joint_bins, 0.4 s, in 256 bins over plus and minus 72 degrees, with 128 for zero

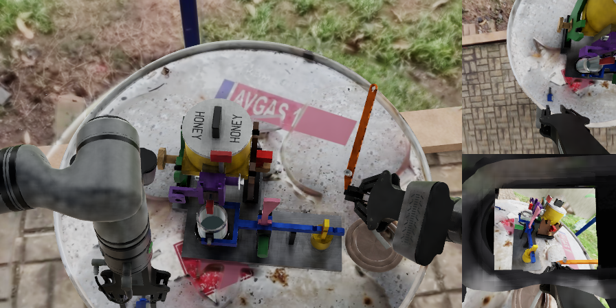R joints 13 92 -93 -101 -108 -61 108, 411 -145 64, 50 58 -64, 86 -24 45, 9. L joints -65 -73 125 110 89 100 93, 230 166 81, -10 5 -99, 5 -100 -6, 34. Camera 12 29 846, 51 2 -86, 4 -100 0

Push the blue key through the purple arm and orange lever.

144 111 111 93 95 108 124 0 128 128 128 128 128 128 128 138
